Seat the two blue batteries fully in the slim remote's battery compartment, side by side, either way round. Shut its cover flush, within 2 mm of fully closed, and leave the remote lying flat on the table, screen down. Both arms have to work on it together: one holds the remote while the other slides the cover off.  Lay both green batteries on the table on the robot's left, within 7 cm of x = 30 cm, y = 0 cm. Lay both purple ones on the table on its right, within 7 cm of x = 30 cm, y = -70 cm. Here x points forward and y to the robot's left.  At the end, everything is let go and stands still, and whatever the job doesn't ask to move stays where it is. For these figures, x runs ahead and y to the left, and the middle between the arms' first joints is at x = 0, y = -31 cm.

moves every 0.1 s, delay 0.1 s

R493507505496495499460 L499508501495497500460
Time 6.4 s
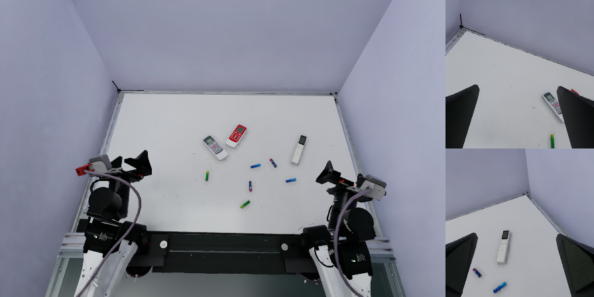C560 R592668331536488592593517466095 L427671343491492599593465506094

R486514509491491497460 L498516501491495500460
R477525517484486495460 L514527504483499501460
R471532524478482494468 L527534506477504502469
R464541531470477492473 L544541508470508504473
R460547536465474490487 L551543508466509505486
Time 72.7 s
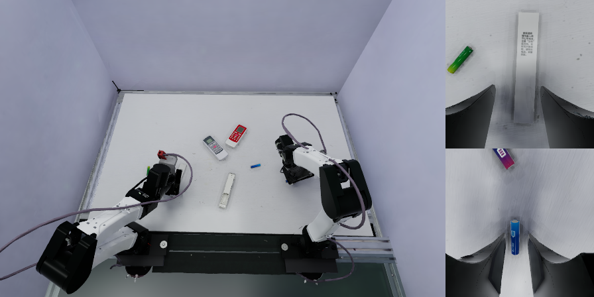C560 R574742351544589510524499403026 L448735347515566574598501479054

L508488509506504497500
L507491507505503498500
L505493505503501498500
L502496502
hold
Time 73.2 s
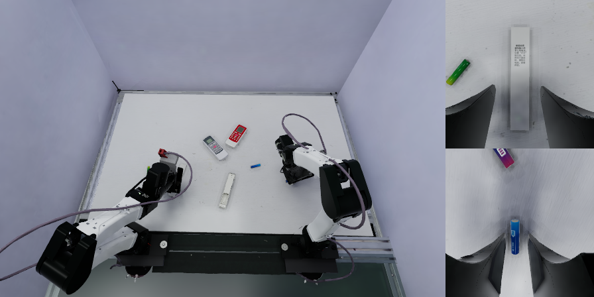C560 R573742351544589510524499403026 L450732349519562576597500475054

hold
hold
hold
hold
R500500500500500500475 L502504502501500500500
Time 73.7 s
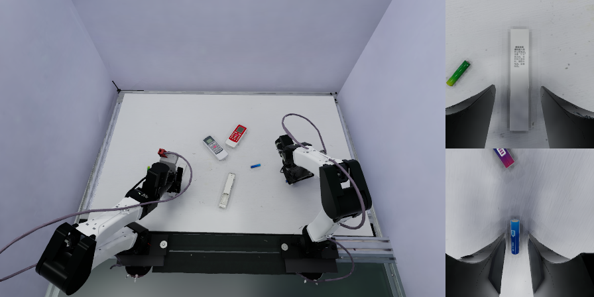C560 R573742351544589510524499403026 L450732349520561577597500475054

R500500500500500500475 L504507505503500499500
R500500501500500500485 L503512505
R500500501501501500492 L502517502501500499500
R500500501501501500492 L502514501
R500500501501500500492 L503511502
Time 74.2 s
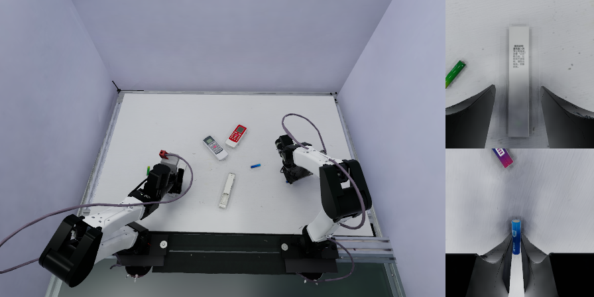C560 R574742351544589510524499403009 L451736350520561576597500475054

L502511500501500500500
L501513498499501500500
L500510498
L500506498
L500503499
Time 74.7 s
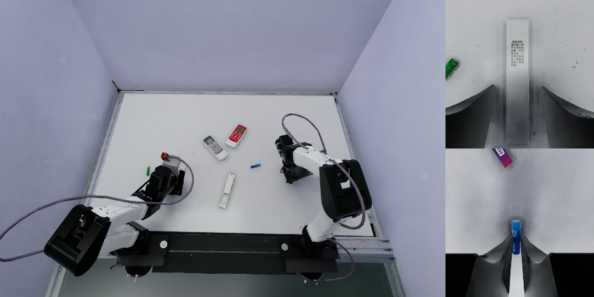C560 R574742351544589510524499403009 L451740350520562576597500475054

L500503499
L499504498
L499504498
L499504498
L499502499
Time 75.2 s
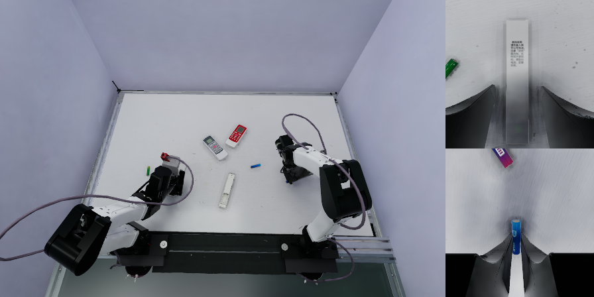C560 R574742351544589510524499403009 L451740350520561576597500475054

hold
hold
hold
R502492493497500499492 L500500500500499500460
R504484485493500499492 L500500500500499500460
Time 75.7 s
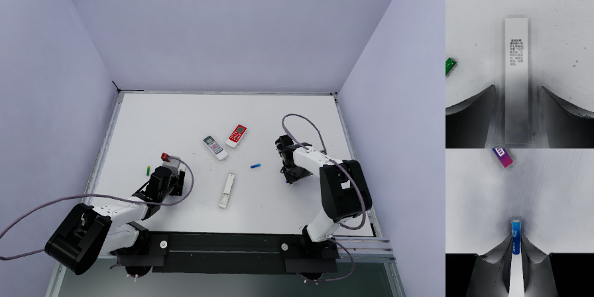C560 R574742351544589510524499403009 L451740349521562576597500474048

R500467486494499499492 L500500500500499500460
R496450490496498500492 L499500500500499500475
R478441497499492503492 L499500500500499500475
R462441497501485505492 L499500500500500500475
R440459484497475505492
